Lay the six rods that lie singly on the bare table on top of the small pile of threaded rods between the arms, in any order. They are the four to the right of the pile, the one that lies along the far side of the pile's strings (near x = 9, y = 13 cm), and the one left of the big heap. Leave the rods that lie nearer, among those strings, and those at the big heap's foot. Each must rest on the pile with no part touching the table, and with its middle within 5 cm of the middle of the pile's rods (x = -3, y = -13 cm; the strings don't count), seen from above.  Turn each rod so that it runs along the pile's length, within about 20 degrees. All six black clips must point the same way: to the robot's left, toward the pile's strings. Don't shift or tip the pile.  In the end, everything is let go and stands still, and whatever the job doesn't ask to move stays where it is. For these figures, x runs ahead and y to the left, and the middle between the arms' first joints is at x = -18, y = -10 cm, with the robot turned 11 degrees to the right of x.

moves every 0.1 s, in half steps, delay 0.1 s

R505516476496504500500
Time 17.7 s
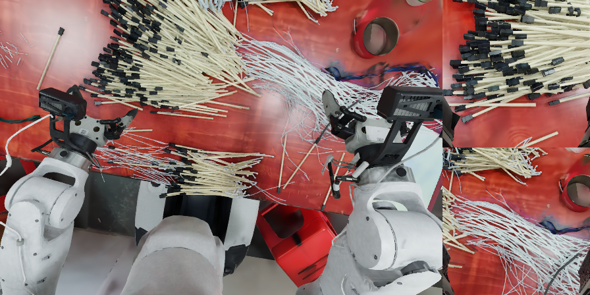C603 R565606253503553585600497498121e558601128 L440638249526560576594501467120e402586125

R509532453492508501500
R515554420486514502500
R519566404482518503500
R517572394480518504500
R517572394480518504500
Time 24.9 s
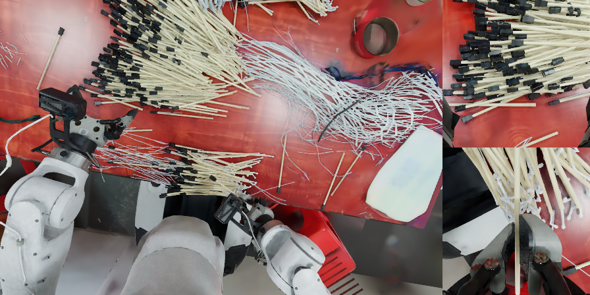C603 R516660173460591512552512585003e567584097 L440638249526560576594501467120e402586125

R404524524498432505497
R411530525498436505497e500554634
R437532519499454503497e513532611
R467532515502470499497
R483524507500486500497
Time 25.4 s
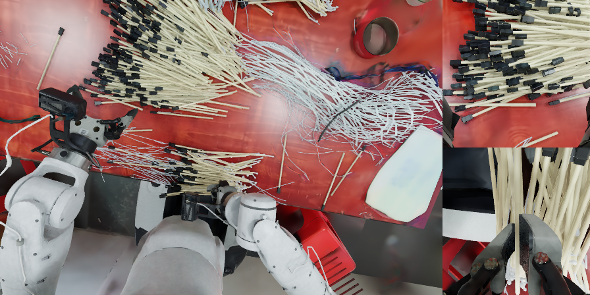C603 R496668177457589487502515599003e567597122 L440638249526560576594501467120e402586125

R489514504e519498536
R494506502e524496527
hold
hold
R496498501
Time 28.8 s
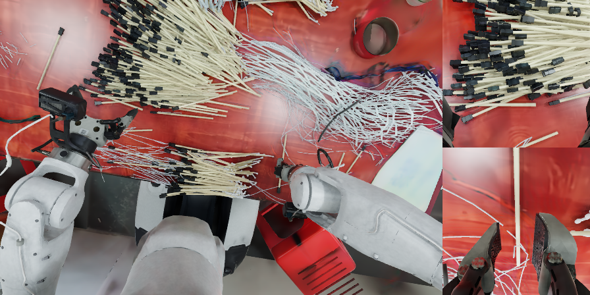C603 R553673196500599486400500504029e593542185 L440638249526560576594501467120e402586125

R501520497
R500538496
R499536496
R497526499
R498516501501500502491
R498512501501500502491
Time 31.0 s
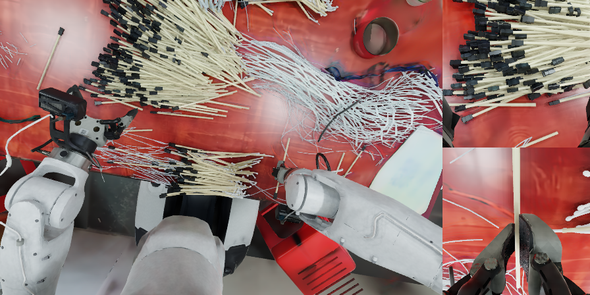C603 R548668195499599485402502520003e595543184 L440638249526560576594501467120e402586125

R400452497496566501497e499546487
R399470496496566501497e480546508
R400482497495568498497
R394488493496570500497
R394498493494572500497
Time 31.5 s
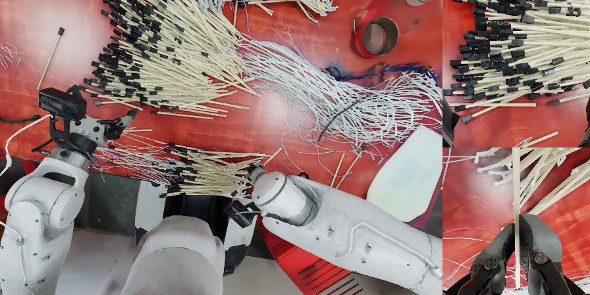C603 R526659195491599486431504572003e593553182 L440638249526560576594501467120e402586125

R400506493494566500497e446550526
R404516498496564500497
R403524496494564502497
R413534494494558502497
R424542494494552502497
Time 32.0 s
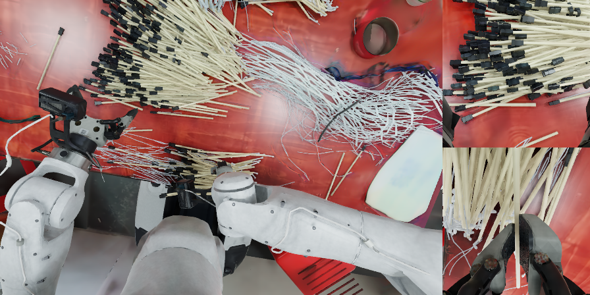C603 R501662194483598490487508599003e580566187 L440638249526560576594501467120e402586125

R449540492496534501497
R471534492498518501497e478538483
R488524498498508501497e488526486
R495518498
R498510501
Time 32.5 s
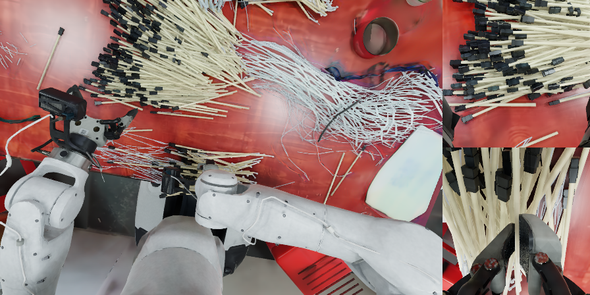C603 R492670193479598492509510599003e572576185 L440638249526560576594501467120e402586125

hold
hold
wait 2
R500500500500502500514
R499498498500502500509
R502498499500500500506
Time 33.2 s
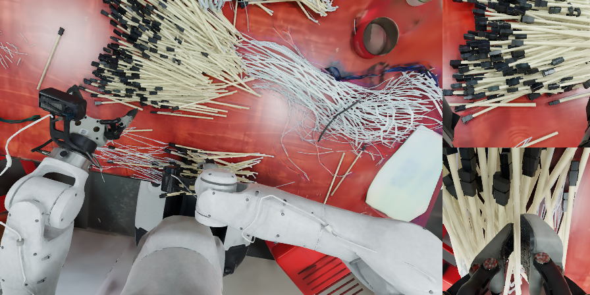C603 R491671193479597492510510599009e572576184 L440638249526560576594501467120e402586125

R502496499
R512480502502506499500
R522462502503510501500
R564450502503530503500
R604446501504550505500
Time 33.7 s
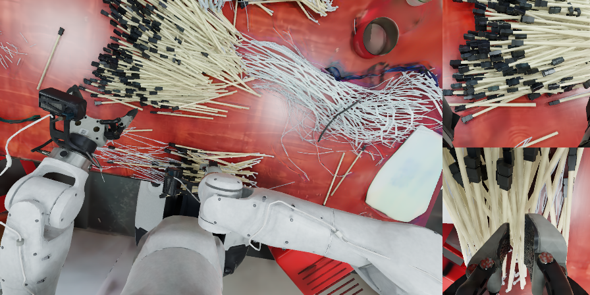C603 R495666192478597494516510598012e577574181 L440638249526560576594501467120e402586125

R629458500504560505518
R635468497506562504518
R640480493506564504511e594450365
R639488491506564504500e574446362
R641496491507564501500
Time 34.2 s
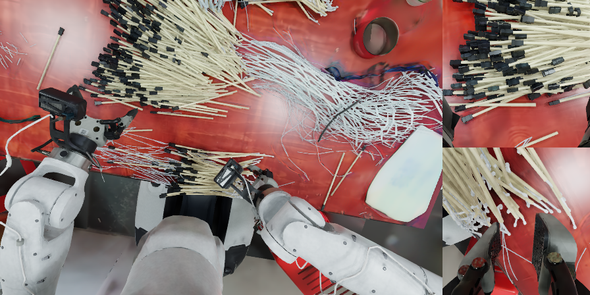C603 R527658193475596513564507576029e603562156 L440638249526560576594501467120e402586125

R643498490506564500500
R643502490506564500500
R643506492506564500500
R645512491505564496500
R648516492506566493500
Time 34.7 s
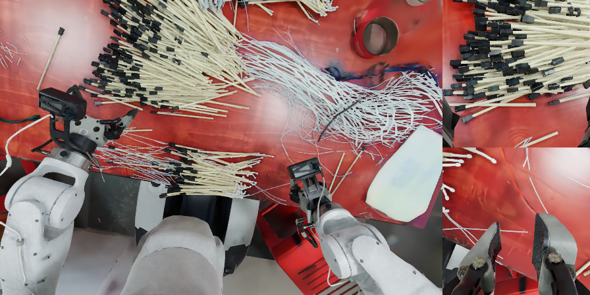C603 R561658191486594531596505529029e611546133 L440638249526560576594501467120e402586125

R643520492507564495500
R643524492506562493500
R641534492505562491500
R636542490504560494500
R602552491502544495500
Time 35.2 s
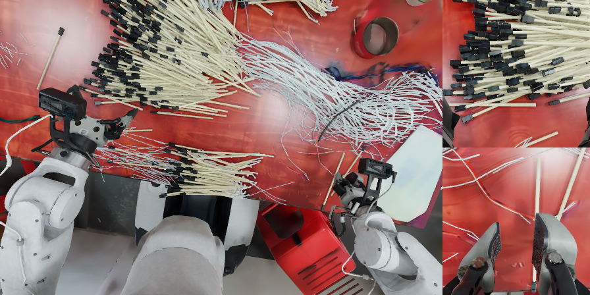C603 R596665191510592538596501471029e612540127 L440638249526560576594501467120e402586125

R571558493500530496500
R528538495499514498500
R509514496
hold
hold
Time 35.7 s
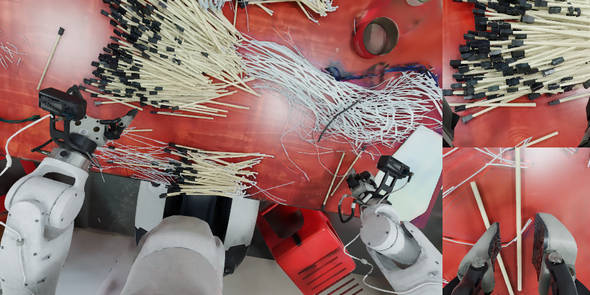C603 R608673190519591536589499454029e611545131 L440638249526560576594501467120e402586125

hold
R501518497
R501536497
R499536496
R499528496
R499518498501500502491
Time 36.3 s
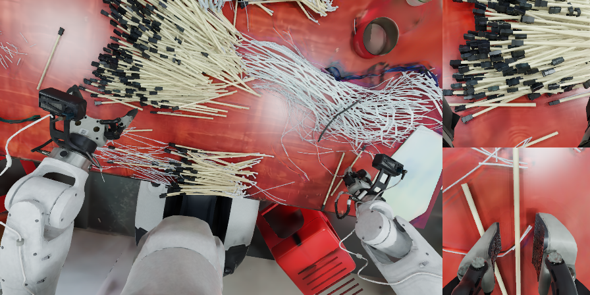C603 R608679190520591536589499454029e611549133 L440638249526560576594501467120e402586125

R499512498501500502491
R500506500500500500474
R498502501500500500478
R500500500500500500490
hold
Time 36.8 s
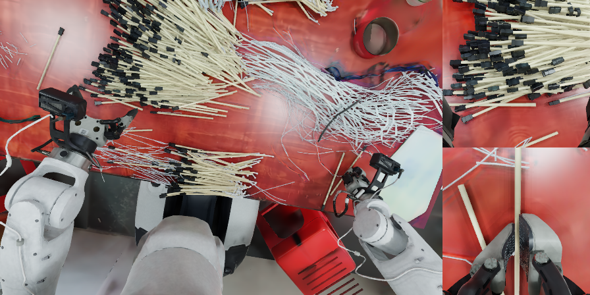C603 R608681190519591536589500455003e611550133 L440638249526560576594501467120e402586125

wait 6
R499486496
R495472493500498500497
R470448490501486502497
R445430488503474501497
R412430486503460503497
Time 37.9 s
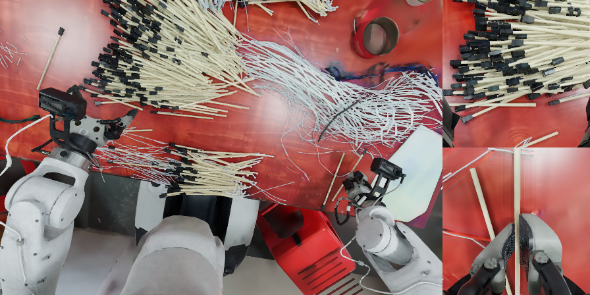C603 R604673187517591537592499461003e611545130 L440638249526560576594501467120e402586125

R389438487502450506497
R373452489502446506497
R370462492502444506497
R366474489501442508497
R367478491501440508497
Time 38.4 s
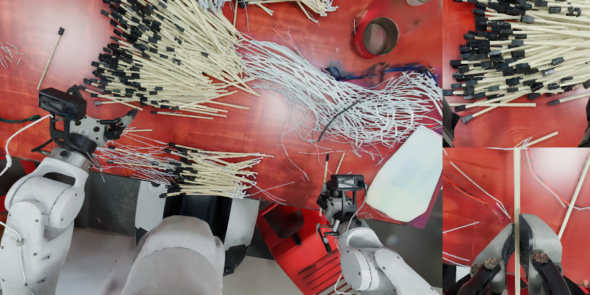C603 R576661184495591542600502507003e612539125 L440638249526560576594501467120e402586125

R363484493500440506497
R361488493500440506497
R360492496499440509497
R364494499499440509497
R363496502500440506497
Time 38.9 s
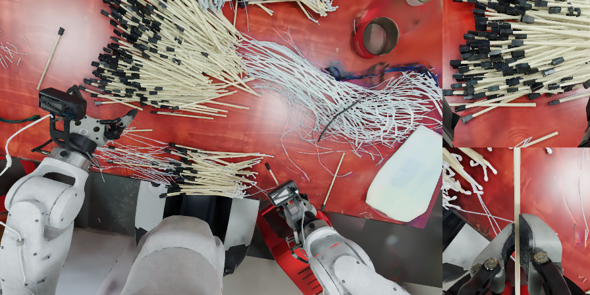C603 R543658182469590530581508559003e610548132 L440638249526560576594501467120e402586125

R363500502500438506497e471590551
R363504502499438507497e458596556
R364510501499442507497
R364514501498442505497
R369518506498442505497
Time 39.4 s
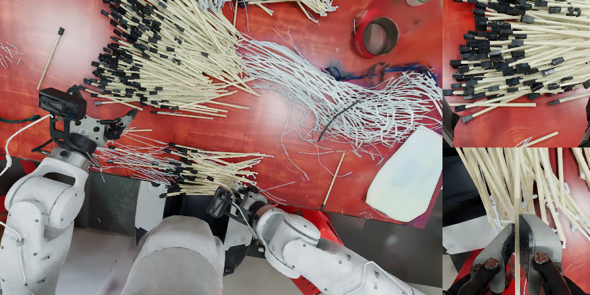C603 R510660180455589506537513592003e601569148 L440638249526560576594501467120e402586125

R386524505500448504497
R403530507499456503497
R437530504500472500497
R462524507500484500497e457526517
R482520503500492500497e477518503
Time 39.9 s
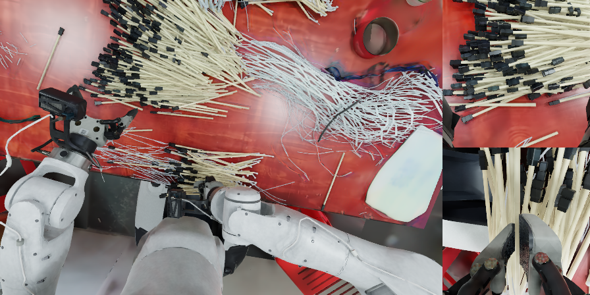C603 R487667180454588487500515599003e584582165 L440638249526560576594501467120e402586125

R488516503
R494508500
R497502499
hold
hold
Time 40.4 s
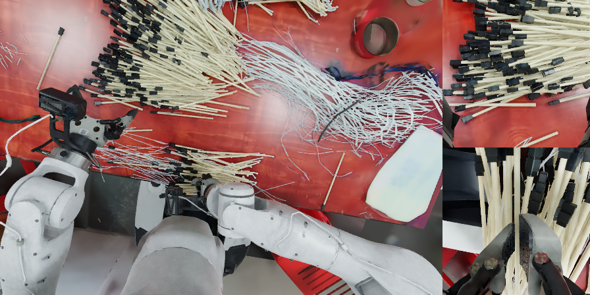C603 R485670181454588486498515599003e581585165 L440638249526560576594501467120e402586125

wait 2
R497498499500498500514
R497498499500498500509
R498496501500500500506
hold
R509480501500496500500
R518464501502494499500
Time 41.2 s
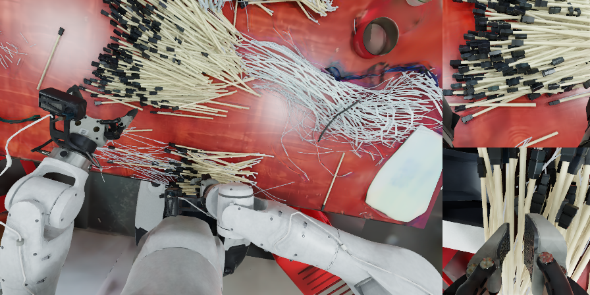C603 R485669180454588485497515599012e582584165 L440638249526560576594501467120e402586125

R560452504505480496500
R598448501505468491500
R623460506506464489518
R627472505509460490518
R633484504511458489511e560440463
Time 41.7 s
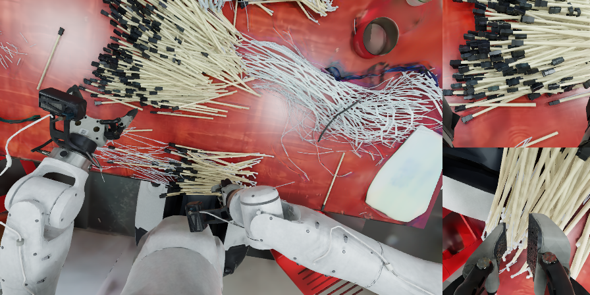C603 R505658179464590477473513595023e593573164 L440638249526560576594501467120e402586125

R634488500509460490500
R634494500510460492500
R634498502512460493500
R634504500510460494500
R641504501511458491500e533402495
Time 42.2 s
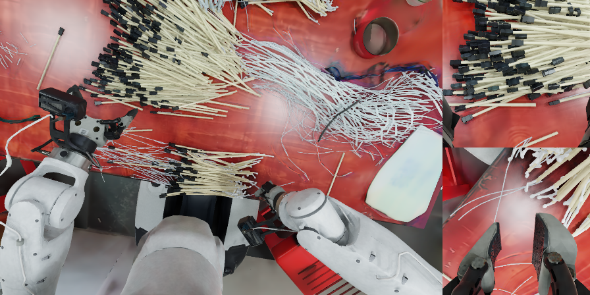C603 R538657179478594475438507579029e606557155 L440638249526560576594501467120e402586125

R642508505513458490500
R639512502512458493500
R637520498511458496500
R641524497511460496500
R637534497512462497500
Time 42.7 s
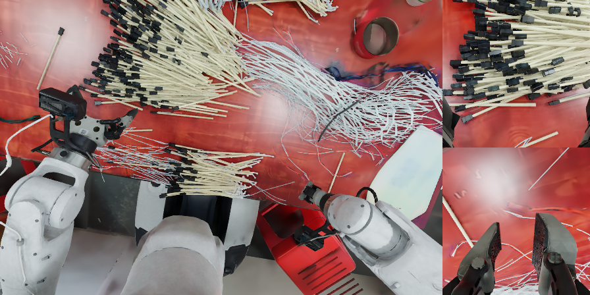C603 R571661179492598480412502548029e612541148 L440638249526560576594501467120e402586125

R630542497512462497500
R599550494507474497500
R566554497504484499500
R531534496502490499500
R513512495
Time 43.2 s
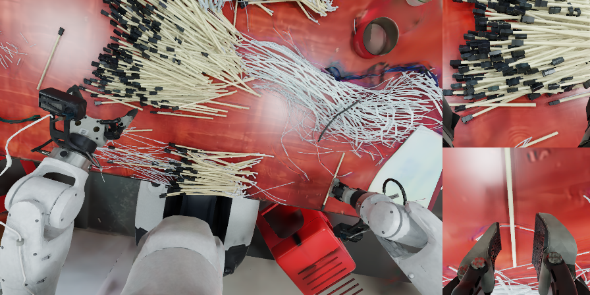C603 R595672179496599487403499524029e612539145 L440638249526560576594501467120e402586125

hold
hold
hold
R501518502
R500536500
R501536497
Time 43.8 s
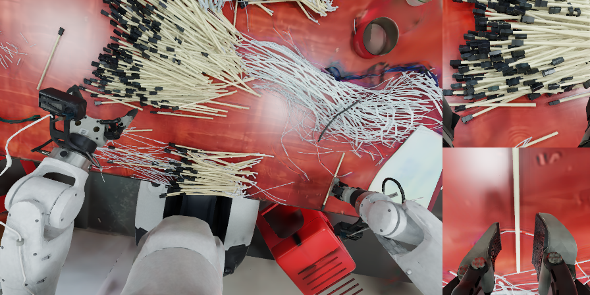C603 R595675179497599487403500523029e612540148 L440638249526560576594501467120e402586125

R500526496
R500516500500500500491
R500512500500500500491
R500506500500500500474e497500514
R500502500500500500478e498498512
